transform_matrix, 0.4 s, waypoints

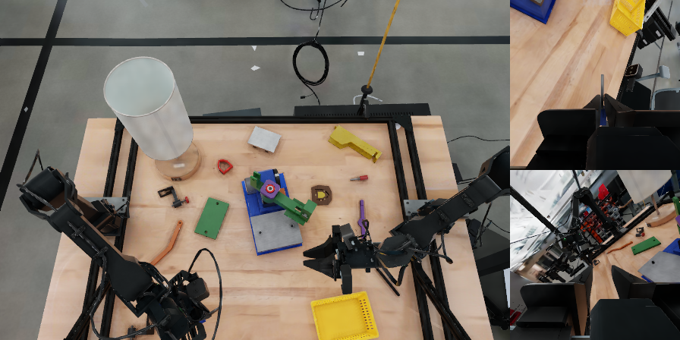R -130 -96 217, -3 99 -14, 76 -7 -64, 26. L -247 147 109, -16 -56 -81, -82 -38 42, 4. Camera -271 15 1049, 40 1 -92, 1 -100 -1
right matrix: 0.645 0.763 -0.030 -0.130 0.125 -0.067 0.990 -0.096 0.754 -0.642 -0.138 0.217; gripper: 0.026
left matrix: 0.544 -0.823 -0.163 -0.247 -0.738 -0.377 -0.559 0.147 0.399 0.425 -0.813 0.109; gripper: 0.004

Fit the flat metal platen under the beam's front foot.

right matrix: 0.843 0.529 0.098 -0.191 -0.116 0.001 0.993 -0.051 0.526 -0.848 0.062 0.221; gripper: 0.024
left matrix: 0.698 -0.698 -0.162 -0.214 -0.455 -0.258 -0.852 0.093 0.553 0.668 -0.498 0.160; gripper: 0.000
